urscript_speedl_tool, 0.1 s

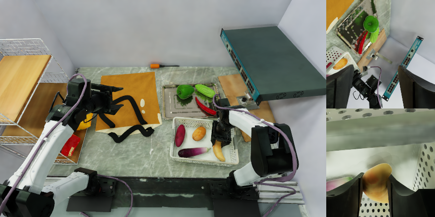R 247 860 352, 1 100 5, 98 0 -22, 32. L -192 615 459, 32 59 74, 7 -80 60, 64. Camera 888, -2 84 55, 100 2 0

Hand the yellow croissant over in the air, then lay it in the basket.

speedl(in_tool([-0.010, 0.010, 0.001, 0.00, 0.00, 0.00]), a=5) # right
rq_move(94) # right
speedl(in_tool([0.000, 0.000, 0.000, 0.00, 0.00, 0.00]), a=5) # left
rq_move(68) # left
